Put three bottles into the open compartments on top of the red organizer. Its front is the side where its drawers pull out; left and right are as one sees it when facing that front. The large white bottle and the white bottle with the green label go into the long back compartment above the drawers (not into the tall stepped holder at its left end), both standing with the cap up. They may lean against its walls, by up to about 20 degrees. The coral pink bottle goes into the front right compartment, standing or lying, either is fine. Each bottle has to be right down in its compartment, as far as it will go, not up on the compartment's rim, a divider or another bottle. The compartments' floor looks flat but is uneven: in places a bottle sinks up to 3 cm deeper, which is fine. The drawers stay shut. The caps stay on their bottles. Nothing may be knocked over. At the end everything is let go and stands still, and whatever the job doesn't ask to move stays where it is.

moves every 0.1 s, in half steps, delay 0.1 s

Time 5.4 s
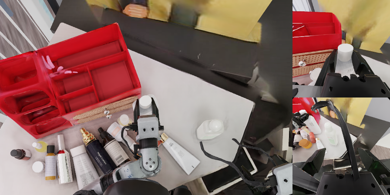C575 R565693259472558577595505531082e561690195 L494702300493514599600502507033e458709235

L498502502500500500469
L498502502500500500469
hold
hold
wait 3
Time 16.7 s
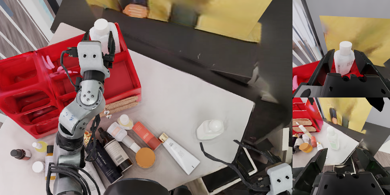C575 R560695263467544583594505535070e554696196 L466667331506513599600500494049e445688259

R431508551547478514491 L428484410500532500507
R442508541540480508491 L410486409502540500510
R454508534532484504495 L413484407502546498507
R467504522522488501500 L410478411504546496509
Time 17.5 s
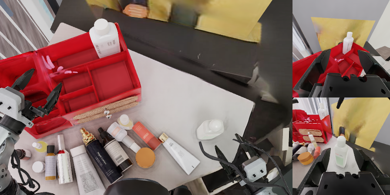C575 R547699272452513587587501548056e540704197 L437663301549511586587498451070e418685231

R490492501 L444482461504516498500
R490492501 L461490474502510498500
R490490501 L471494482500506500500
R490490501 L482498491
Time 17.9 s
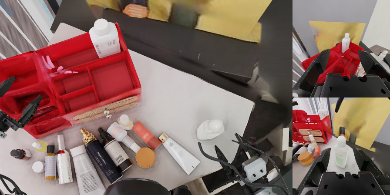C575 R547699273452513587587501548056e541703197 L430659295558507581581499442071e415682226

R490492501 L488500495
R492492502 L492502498
R492492502 L494504498
R492492502 L494504498
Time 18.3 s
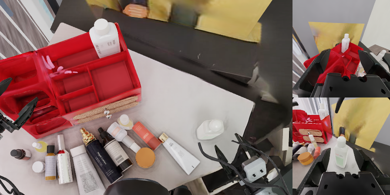C575 R547699273452513587587501549056e541703197 L429659294559507580580499441071e415682225

R492492502 L494504498
R492492502 L494506500
R492492502 L494506500
R494494502 L494506500
R496498500 L494506500
L494506500
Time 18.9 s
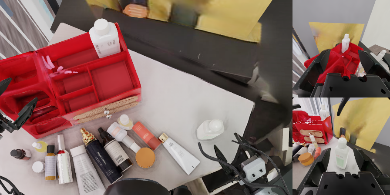C575 R546698273451512586587501549056e541704197 L428659294559507580580499441071e415682225

L494504500
hold
hold
hold
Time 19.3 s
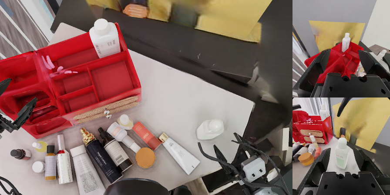C575 R546698273451512586587501550056e541704198 L428659294559508581581498441071e415681225

hold
R498500504
R496500508
R491504520
R487508527
R482514537498502500494
R480518541498502502494
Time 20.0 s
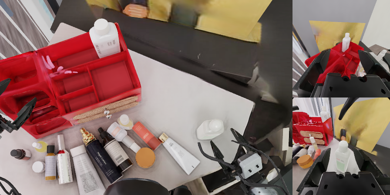C575 R543698276450509586586500551055e541704200 L428659294559508581581498441071e415681225

R482518539
R484516533
R489512523
R491510518
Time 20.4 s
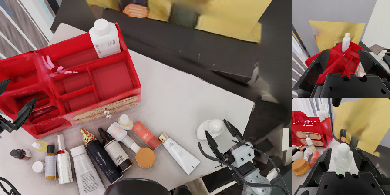C575 R540700282450509586586501550051e540706204 L428659294559508581581498441071e415681225

R495508510498500498460
R498506506498500500460
R500504504498500500464
R500504504498500500470
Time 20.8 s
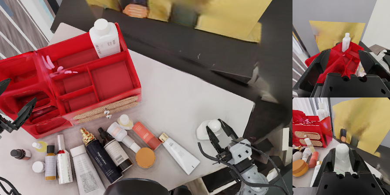C575 R539700284450509586587501550031e540706205 L428659294559508581581498441071e415681225

R500504502498500498470
R500504502498500498470
R500504502
R500504502
R500504502
R500504502
R500504502
R500504502
hold
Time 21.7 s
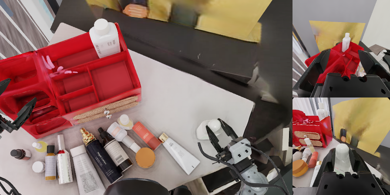C575 R539700284450510586586501550031e540706205 L428659294559508581581498441071e415681225

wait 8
R502498500
R502494500
R500476502
R496458504
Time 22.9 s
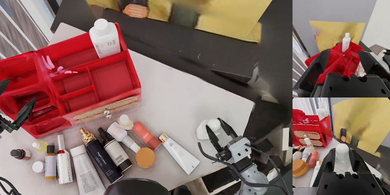C575 R539700285450511586586501550031e541706206 L428659294559508581581498441071e415681225

R483424513
R471396521508496502490
R452378530508492504490
R442374535506490504490
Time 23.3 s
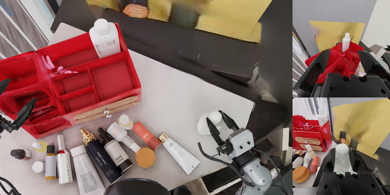C575 R537688288450511586587500550031e545704215 L428659294559508581581498441071e415681225

R434370539502490504490
R434376541498490504490
R430384540496490504490
R424390542494488504490
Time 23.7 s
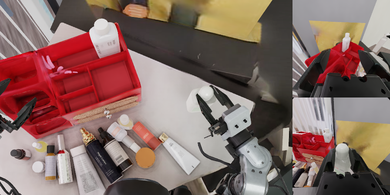C575 R526662297447506585585498553031e550693242 L428659294559508581581498441071e415681225

R398396533496482506490
R382404534500480508490
R370446533498484506490
R362460535500488504490
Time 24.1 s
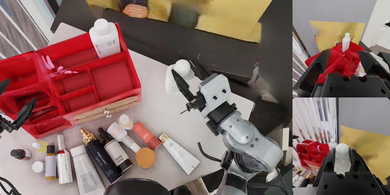C575 R509645305440507580580499560030e548675257 L428659294559508581581498441071e415681225

R352474533502492504490e426470530
R350482534504496504490e429474520
R342488530506494504490
R342484530506492504490
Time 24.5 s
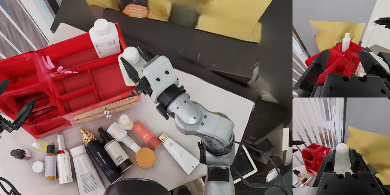C575 R482644310435509575576501565030e534670263 L428659294559508581581498441071e415681225

R360486541508494504490
R375490552508496504490
R407492559508498504490
R433492563508500502490
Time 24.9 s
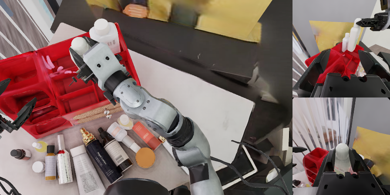C575 R457647317431509572572500569030e520664263 L428659294559508581581498441071e415681225

R461490556508500502490
R476490547508500502490
R488484531508500504490
R491480522508498504490
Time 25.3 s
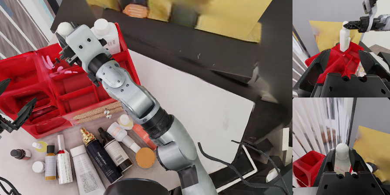C575 R450650327432511572573499569030e512657261 L428659294559508581581498441071e415681225

R492472508508496506490
R492468498508498506490
R490464492510496507490
R487462489510496505490
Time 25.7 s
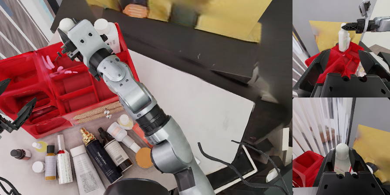C575 R450652330432511572573499569030e509654260 L428659294559508581581498441071e415681225

R488464491510496505490
R490464492510498505490
R489462489510496507490
R487462487510496505490
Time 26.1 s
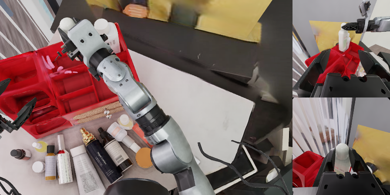C575 R450652330432511573573499568030e509654260 L428659294559508581581498441071e415681225

R489466489508496504490
R489466489508496504490
R489466489508496504490
R489466489508496504490
R489466489508496504490
R489466489508496504490
R489464489508496504490
R490472492506496504490
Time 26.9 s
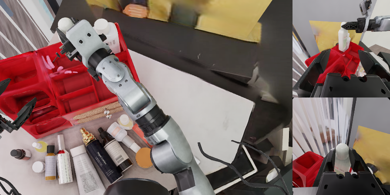C575 R450650330432510572573498569030e509654260 L428659294559508581581498441071e415681225

R494480496504498504490
R496486498
R496486496
R494486496
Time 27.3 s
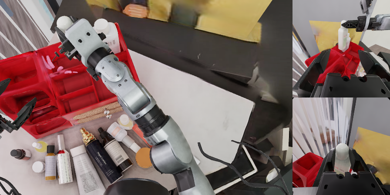C575 R450649330432509573573498568030e509653260 L428659294559508581581498441071e415681225

R494486494
R496488498
R496488496
R498488498
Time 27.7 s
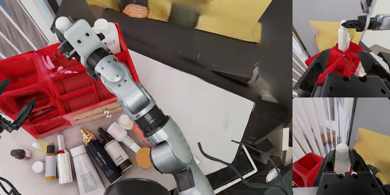C575 R449649329431509572572498569030e509653260 L428659294559508581581498441071e415681225

R496486496
R498488498
R498488498
R496492498
R496496498
R494512498504504502490
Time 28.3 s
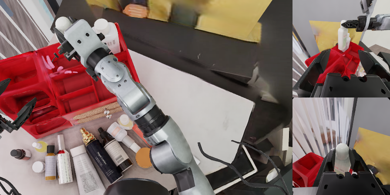C575 R449649329431508572572498569030e509654260 L428659294559508581581498441071e415681225

R492524496504506502490
R488534493502506502490
R490540493502506500490
R492544494500502500490
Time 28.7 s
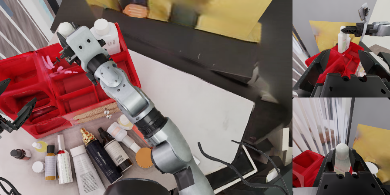C575 R449657329434510575575500566030e509659260 L428659294559508581581498441071e415681225

R494540496500500500490
R492532496
R492528496
R492526498
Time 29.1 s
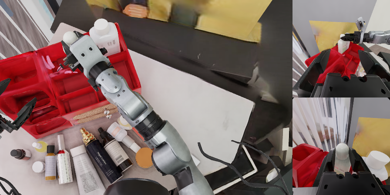C575 R449667329435512575576501565030e510665260 L428659294559508581581498441071e415681225

R494522498
R494518498
R494516498
R492510498
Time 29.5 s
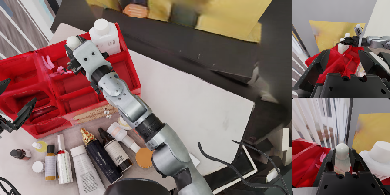C575 R449673329436512576576500565030e510668259 L428659294559508581581498441071e415681225

R494506498
R494498498
R494496498
R494496498
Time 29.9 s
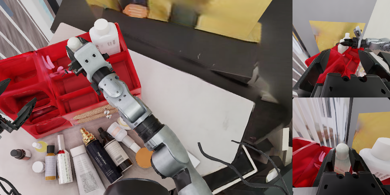C575 R449674330436511576576500564030e509669259 L428659294559508581581498441071e415681225

R494496496
R492496496
R492496496
R494496496
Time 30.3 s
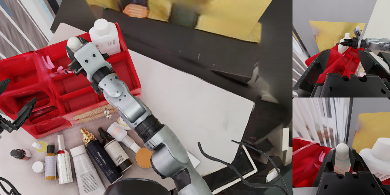C575 R449674330436510576576500565030e509669259 L428659294559508581581498441071e415681225

R494496496
R492496496
R494496496
R494496496
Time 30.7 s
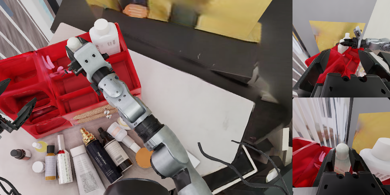C575 R449674330436510576576500565030e509669259 L428659294559508581581498441071e415681225

R494496496
R494496496
R494496496
R494496496
R494496496
R494496496
R496496498
R496496498
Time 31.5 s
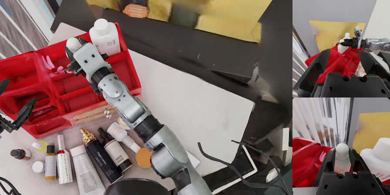C575 R448674329435511576576500565030e509669259 L428659294559508581581498441071e415681225

R498498498
hold
R498496498
hold
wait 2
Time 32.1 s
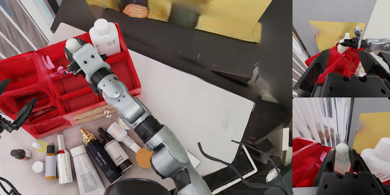C575 R448674329435511575576500565030e509669259 L428659294559508581581498441071e415681225

hold
R500498502500500500518
R500498502500500500518
R500498502500500500514
hold
